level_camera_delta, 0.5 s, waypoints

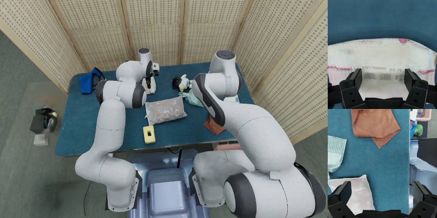R 229 796 517, 2 100 1, 5 1 -100, 85. L -133 1082 868, 0 100 0, 12 0 -99, 60. Camera 1114, -1 86 51, 100 2 0

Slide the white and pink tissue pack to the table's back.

L560504518500494501499
